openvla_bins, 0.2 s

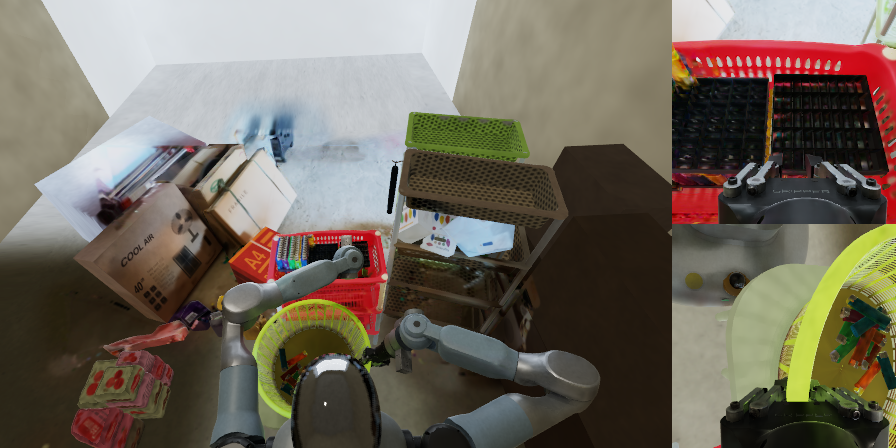R 81 481 1094, -50 60 62, -86 -39 -32, 16. L 43 162 1330, 1 15 99, 100 -3 0, 25. Camera 1725, -3 -69 -73

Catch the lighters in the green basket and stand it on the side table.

127 130 129 128 128 128 0 128 128 128 128 128 128 0
